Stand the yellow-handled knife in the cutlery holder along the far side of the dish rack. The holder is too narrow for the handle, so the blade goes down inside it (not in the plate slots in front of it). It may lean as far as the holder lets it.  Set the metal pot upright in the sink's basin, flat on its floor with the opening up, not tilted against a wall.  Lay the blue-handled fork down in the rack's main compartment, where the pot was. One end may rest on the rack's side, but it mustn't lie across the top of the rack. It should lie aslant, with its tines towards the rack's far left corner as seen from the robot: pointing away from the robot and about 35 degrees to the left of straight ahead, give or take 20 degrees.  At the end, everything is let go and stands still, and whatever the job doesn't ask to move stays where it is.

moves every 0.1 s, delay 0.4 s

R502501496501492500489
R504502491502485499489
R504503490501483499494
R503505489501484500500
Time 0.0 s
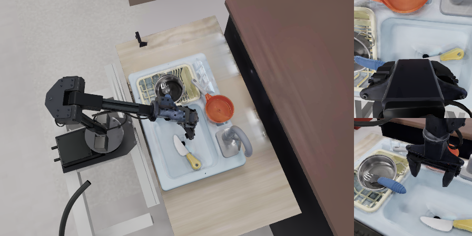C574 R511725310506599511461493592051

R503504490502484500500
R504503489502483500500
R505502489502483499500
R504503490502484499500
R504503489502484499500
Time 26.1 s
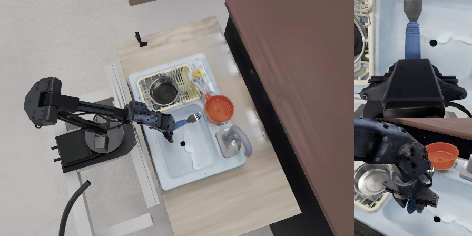C574 R498736309517598508460500592024

R496515502
R496514501
R495512502
R495511501
R496511501
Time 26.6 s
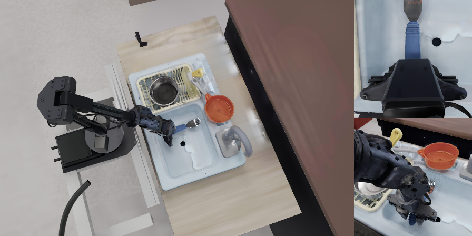C574 R498746309517598508463499593024

R496511502
R496510501
R495507501500500502514
R495505501500500502513
R496503501500499501510
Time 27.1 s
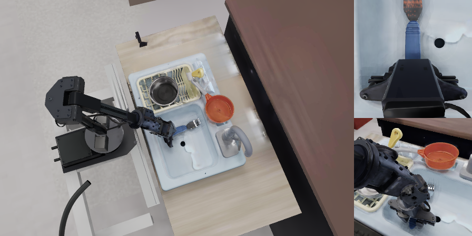C574 R498750309517598508463499593024

R496503501
R496504501
R496504501
R496503501
R498501501
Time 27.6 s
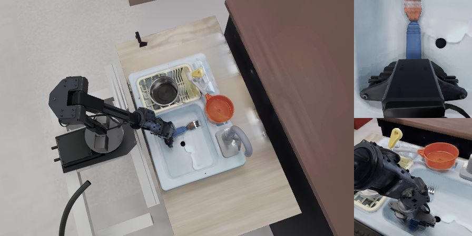C574 R498751309516598508463498593036

hold
hold
hold
R502476499499501499500
R505451497499502498500
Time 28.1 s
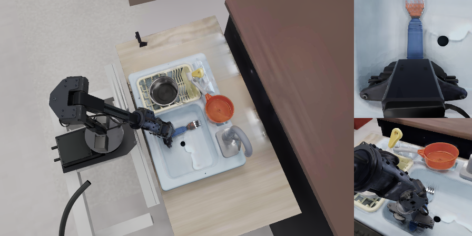C574 R496752309515598508462498593036

R506445509499505496500
R507450521499509495500
R502467530499508499493
R502479533499510499493
R501486529499508500495
R501489530499508500500
R501490533499511500500
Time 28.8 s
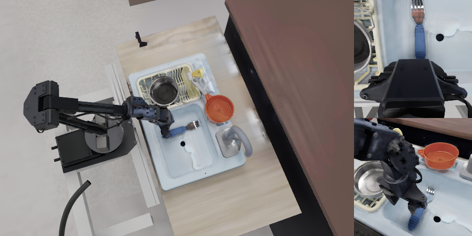C574 R496734314514599506473498596035

R500493533499509500500
R500493532499510500500
R499493532498510500500
R500494530498508500500
R501496519499505500500
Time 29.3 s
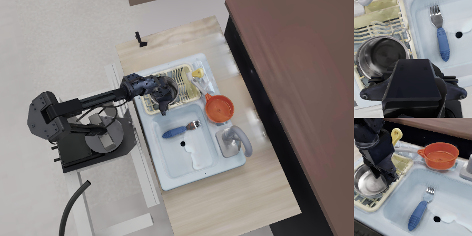C574 R496729330515599502494499600029

R502498514500505499500
R502500514499506499500
R502500514499505500500
R502500512499504500500
R502499509500503499500
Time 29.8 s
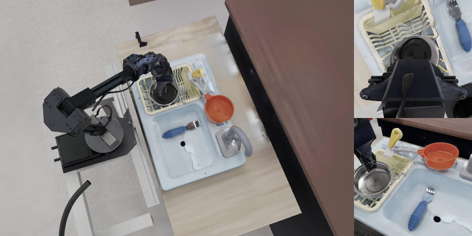C574 R496727344514599499511499599029

R502499508500503499500
R503498508499504499500
R503498508499503499500
R502499507500503499500
R502499505
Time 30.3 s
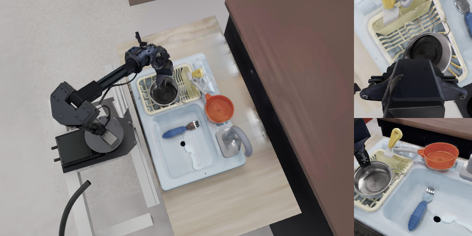C574 R495728349513599498517500599029

R503497503
R503496501
R503497501
R502497501
R503497501
